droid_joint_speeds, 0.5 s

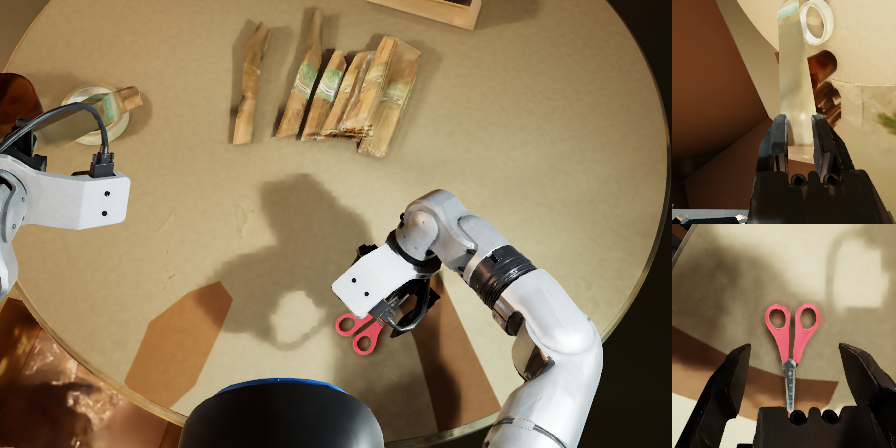R joints -62 -41 67 27 10 -15 80, 262 -89 56, -29 31 -91, 76 64 -2, 75. L joints -49 78 -18 -10 30 18 -73, 366 283 262, 78 16 -60, -62 17 -76, 17. Camera -3 3 851, 43 -5 -90, -2 -100 5

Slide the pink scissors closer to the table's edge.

[0.08, 0.11, 0.07, 0.06, -0.09, -0.01, -0.15, 0.01, 0.00, 0.00, 0.00, 0.00, 0.00, 0.00, 0.00, 1.00]
